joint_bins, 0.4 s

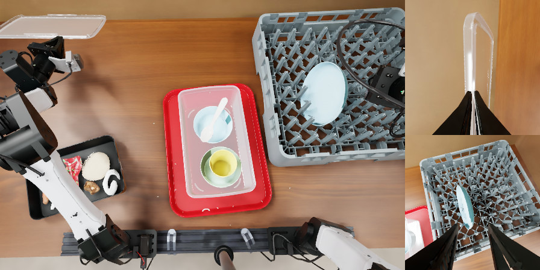R joints -18 74 84 -60 0 -1, 320 -346 319, 61 -17 -77, -28 -96 0, 42. L joints 30 144 92 41 42 97, 600 464 112, 97 -22 -14, -14 1 -99, 6. Camera 65 29 789, 30 -1 -95, -2 -100 0

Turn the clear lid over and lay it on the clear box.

128 128 128 128 128 128 115 127 132 137 119 125 128 0
